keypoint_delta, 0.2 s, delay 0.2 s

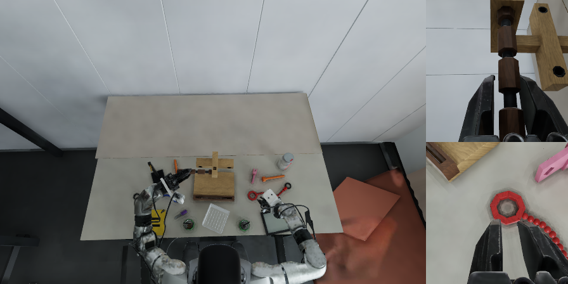R 225 1048 219, -50 70 51, 72 1 69, 14. L -85 841 282, 82 2 57, -1 100 -2, 18. Camera 1104, 1 90 44, 100 -1 0

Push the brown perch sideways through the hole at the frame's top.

R500500500497500497503500503 L532500500501486499501511499
